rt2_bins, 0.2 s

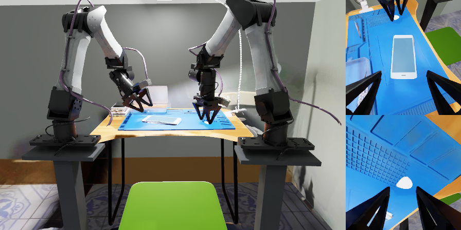R 280 -131 23, 3 3 -100, -83 -55 -4, 51. L 313 118 64, -18 -69 -70, -97 25 0, 90. Camera -677 -64 316, 96 7 -28, 7 -100 -1

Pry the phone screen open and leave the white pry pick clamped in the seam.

0 127 128 126 127 130 128 112 128 128 128 128 128 128 0
